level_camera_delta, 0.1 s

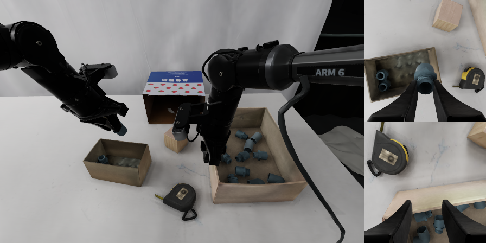R 62 352 312, -8 99 6, 14 -5 99, 37. L -171 286 340, 27 92 28, 92 -17 -34, 19. Camera 482, -1 63 77, 100 1 0

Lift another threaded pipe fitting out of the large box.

R575484544504460491499 L458559524479509527481
